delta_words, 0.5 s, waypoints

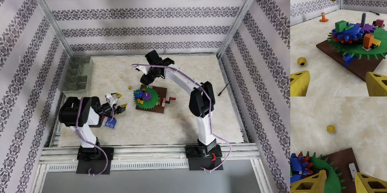R -11 800 587, -47 84 27, 46 -2 89, 34. L -144 871 474, 82 18 55, 55 3 -83, 65. Camera 957, -1 87 50, 100 1 0

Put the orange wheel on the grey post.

R right 45 down 31 away 77 tipaway 3 cw 18 tipleft 1 open 1 L right 1 tipaway 0
